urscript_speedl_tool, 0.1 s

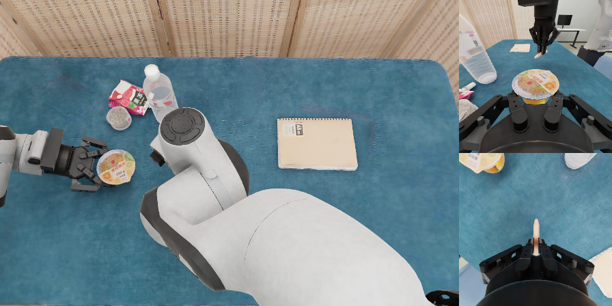R -71 778 229, 0 100 2, 63 -1 77, 9. L -287 798 270, 90 43 -5, -5 -1 -100, 62. Camera 858, 0 93 37, 100 0 0

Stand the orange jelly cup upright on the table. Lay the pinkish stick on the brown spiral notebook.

speedl(in_tool([-0.043, 0.105, -0.005, 0.01, 0.00, 0.26]), a=5) # right
rq_move(254) # right
speedl(in_tool([0.042, 0.059, 0.088, 0.24, -0.02, -0.11]), a=5) # left
rq_move(191) # left
